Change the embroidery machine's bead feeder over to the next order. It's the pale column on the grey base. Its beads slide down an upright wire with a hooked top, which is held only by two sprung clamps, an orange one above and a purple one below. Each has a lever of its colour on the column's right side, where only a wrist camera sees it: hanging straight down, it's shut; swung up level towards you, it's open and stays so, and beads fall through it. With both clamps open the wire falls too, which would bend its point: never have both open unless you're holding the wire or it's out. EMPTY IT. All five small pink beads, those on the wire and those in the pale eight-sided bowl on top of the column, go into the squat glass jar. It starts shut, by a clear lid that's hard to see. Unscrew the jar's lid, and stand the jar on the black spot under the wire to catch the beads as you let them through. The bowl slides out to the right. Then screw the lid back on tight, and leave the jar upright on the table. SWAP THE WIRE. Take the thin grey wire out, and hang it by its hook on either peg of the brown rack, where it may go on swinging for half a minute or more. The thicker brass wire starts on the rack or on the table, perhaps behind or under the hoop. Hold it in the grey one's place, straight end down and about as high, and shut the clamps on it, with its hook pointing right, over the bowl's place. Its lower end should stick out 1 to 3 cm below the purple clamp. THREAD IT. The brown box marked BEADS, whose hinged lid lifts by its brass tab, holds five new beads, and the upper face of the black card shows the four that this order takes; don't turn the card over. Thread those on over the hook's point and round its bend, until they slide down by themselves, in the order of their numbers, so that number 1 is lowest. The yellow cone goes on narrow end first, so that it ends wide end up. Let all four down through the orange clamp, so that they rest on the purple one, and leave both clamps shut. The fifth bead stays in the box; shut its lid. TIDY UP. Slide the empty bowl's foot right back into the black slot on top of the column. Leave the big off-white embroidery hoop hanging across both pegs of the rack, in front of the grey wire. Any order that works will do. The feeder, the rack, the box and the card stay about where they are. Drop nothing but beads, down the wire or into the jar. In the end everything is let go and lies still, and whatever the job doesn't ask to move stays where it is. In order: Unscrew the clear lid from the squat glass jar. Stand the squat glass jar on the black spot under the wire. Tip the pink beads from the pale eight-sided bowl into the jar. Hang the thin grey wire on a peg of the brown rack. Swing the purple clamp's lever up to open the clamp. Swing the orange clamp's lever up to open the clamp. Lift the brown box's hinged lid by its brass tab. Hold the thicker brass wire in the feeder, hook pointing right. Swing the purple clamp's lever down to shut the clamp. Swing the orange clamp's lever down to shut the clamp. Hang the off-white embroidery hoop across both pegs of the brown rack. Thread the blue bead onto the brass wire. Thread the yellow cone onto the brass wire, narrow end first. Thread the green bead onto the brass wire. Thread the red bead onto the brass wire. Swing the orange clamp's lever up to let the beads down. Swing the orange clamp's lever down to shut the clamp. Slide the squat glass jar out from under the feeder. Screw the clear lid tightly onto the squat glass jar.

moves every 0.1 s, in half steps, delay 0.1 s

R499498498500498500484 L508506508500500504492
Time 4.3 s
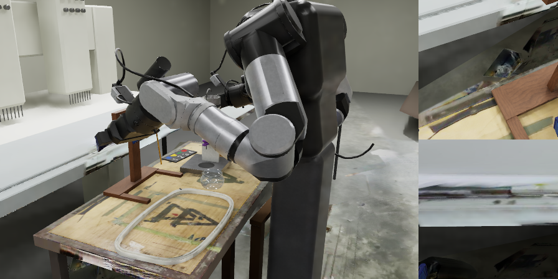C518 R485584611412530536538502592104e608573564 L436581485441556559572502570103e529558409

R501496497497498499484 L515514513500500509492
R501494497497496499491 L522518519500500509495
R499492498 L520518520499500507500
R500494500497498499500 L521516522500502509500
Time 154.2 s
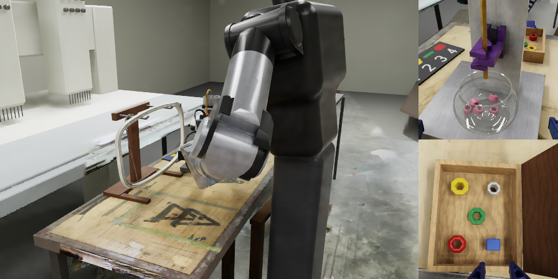C518 R519613612476582448404488525019e587516623 L497604538504521598600500496095e509557412

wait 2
R498512495
R496522491502502499500
R495530489502504499500
R496528486500504500500
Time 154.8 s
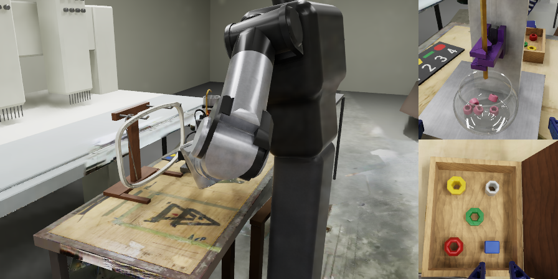C518 R518616611476583449404488526019e586518623 L497604538504521598600500496095e509557412

R496526486497504499500
R499514492
R499512498
R500514500
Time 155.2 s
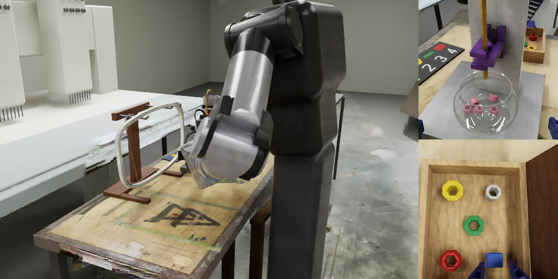C518 R517620609475583449405488528019e585520623 L497604538504521598600500496095e509557412

R499516498
R499514498
R499514498
R501512497
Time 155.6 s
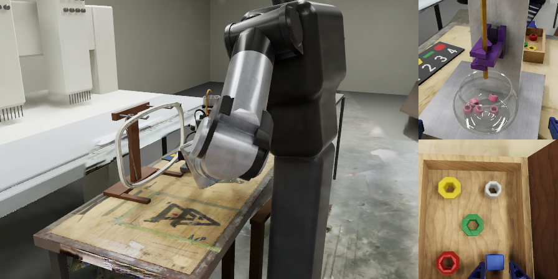C518 R517623609475582449405489528019e584522622 L497604538504521598600500496095e509557412

R502508499
R500506500
R500504500
hold
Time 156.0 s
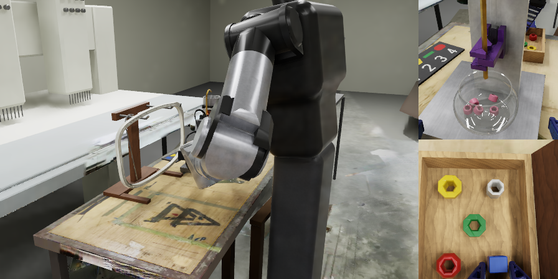C518 R517624609475582449405489528019e584523622 L497604538504521598600500496095e509557412

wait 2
R500502500500500500495
R500502500500500500495
R500502500500500500495
R500500500500500500495
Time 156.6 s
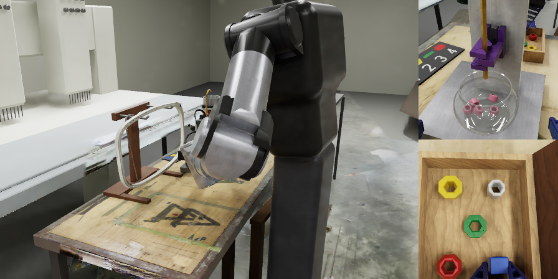C518 R517624609475582449405489528016e584523622 L497604538504521598600500496095e509557412

R500500500500502500495
R498500501500502500495
R500500500500500500495
R500500500500500500495
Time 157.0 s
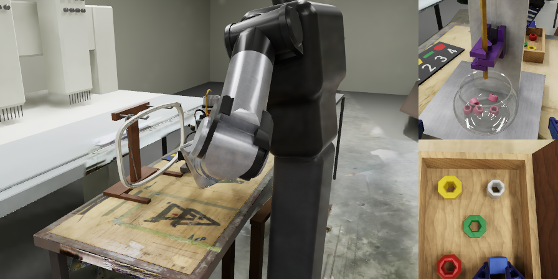C518 R517625609475582449405489528013e584523622 L497604538504521598600500496095e509557412

R500500500500500500508
hold
hold
hold
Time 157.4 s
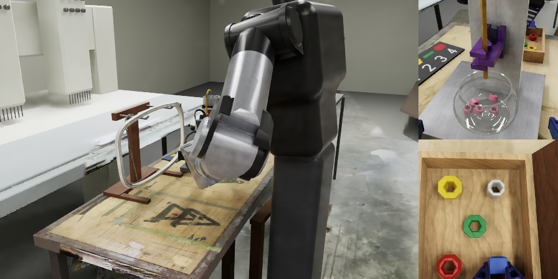C518 R517624609475582449405489528013e584523622 L497604538504521598600500496095e509557412

R501492502
R501484502
R500462504
R500446504
R493428484496500502500
R486418458491500500500
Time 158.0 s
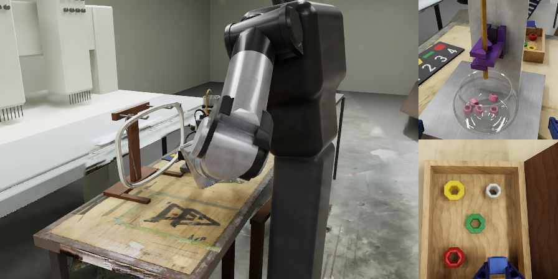C518 R518617609475582449405489529013e586518623 L497604538504521598600500496095e509557412

R479408444487500501500
R478406442486500502500
R481406443484500503500
R479404444481500502500
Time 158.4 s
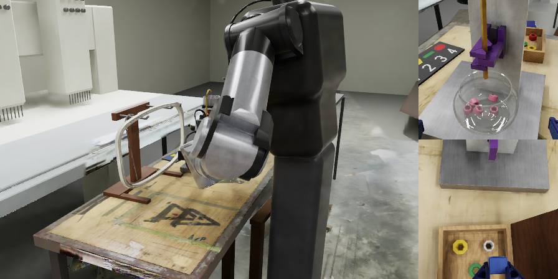C518 R514599598474577442405492531013e589510623 L497604538504521598600500496095e509557412

R481404447477502503500
R479402448476502506500
R483404451476502504500
R482402449474502505500
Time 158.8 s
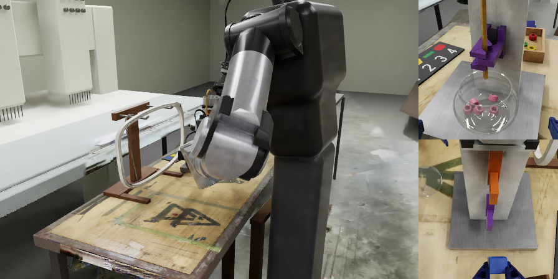C518 R510579587472566430406495534013e591505623 L497604538504521598600500496095e509557412

R479412444472502506500
R476418436471502504500
R483452446481500502500
R488482464492500501500
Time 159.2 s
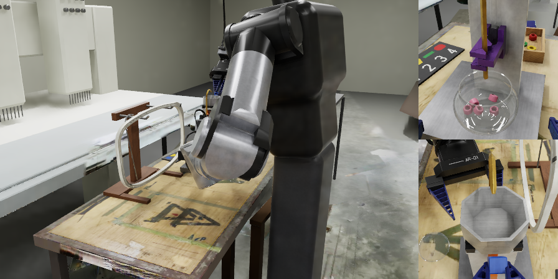C518 R506563576468551420407499536013e591504623 L497604538504521598600500496095e509557412

R493496475
R496496480496500500500
R495496483
R495498483496500500500
